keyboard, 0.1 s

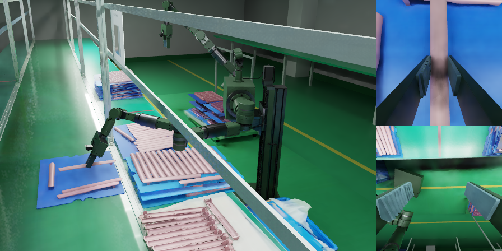R -157 340 2632, 0 100 0, -32 0 95, 86. L -487 773 1568, -48 86 -17, -34 0 94, 25. Base. Camera 825, 0 34 94, 100 0 0

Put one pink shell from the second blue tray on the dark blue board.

L> d2 f6 s1 x15
